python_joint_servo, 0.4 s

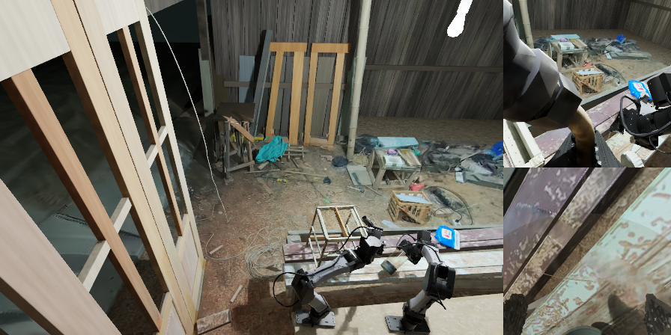R joints -19 82 60 -39 -14 29, 344 -302 132, 52 8 -85, -58 -70 -42, 79. L joints -66 59 70 -21 -32 -13, 217 -33 417, 82 -55 -14, -54 -83 14, 10. Camera -672 513 1453, 80 6 -59, 7 -100 0
right.servo_j([-0.323, 1.437, 1.047, -0.675, -0.248, 0.502])
right.gripper.move(0.079)
left.servo_j([-1.148, 1.027, 1.230, -0.360, -0.556, -0.233])
left.gripper.move(0.010)

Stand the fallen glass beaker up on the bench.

right.servo_j([-0.270, 1.195, 0.806, -0.277, -0.321, 0.268])
right.gripper.move(0.038)
left.gripper.move(0.000)
